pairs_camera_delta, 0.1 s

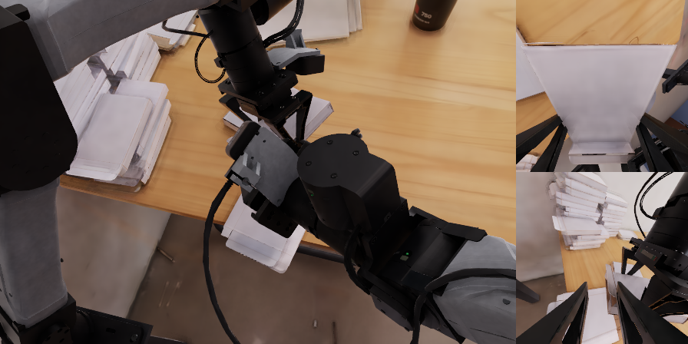R -7 -10 468, -59 -38 71, 56 -83 3, 40. L 27 -59 531, 36 70 62, 57 36 -74, 87. Camera 558, -10 -46 -88

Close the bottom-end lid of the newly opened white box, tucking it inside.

R: position x=-4 y=+8 z=+10 rotation rx=-3.1 ry=-0.6 rz=+3.0 grip=-1 | L: position x=+0 y=+0 z=+0 rotation rx=+0.0 ry=+0.0 rz=+0.1 grip=-3
